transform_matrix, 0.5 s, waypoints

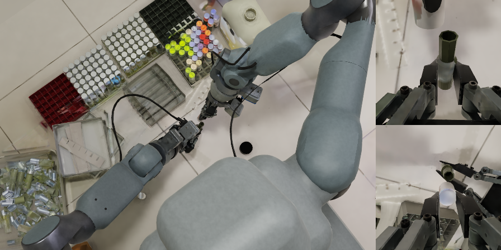R 281 -170 120, -2 40 -92, -50 79 36, 19. L 264 -147 44, 4 -67 -74, -100 -6 1, 16. Camera 88 26 1659, 13 -9 -99, -60 -80 0
right matrix: -0.867 -0.498 -0.022 0.281 -0.465 0.790 0.400 -0.170 -0.182 0.357 -0.916 0.120; gripper: 0.019
left matrix: 0.049 -0.998 0.037 0.264 -0.741 -0.061 -0.668 -0.147 0.669 0.005 -0.743 0.044; gripper: 0.016

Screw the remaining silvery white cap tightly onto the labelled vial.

right matrix: -0.866 -0.500 -0.017 0.267 -0.469 0.799 0.376 -0.167 -0.174 0.334 -0.926 0.109; gripper: 0.006
left matrix: 0.049 -0.998 0.036 0.264 -0.741 -0.060 -0.669 -0.148 0.670 0.006 -0.743 0.044; gripper: 0.010
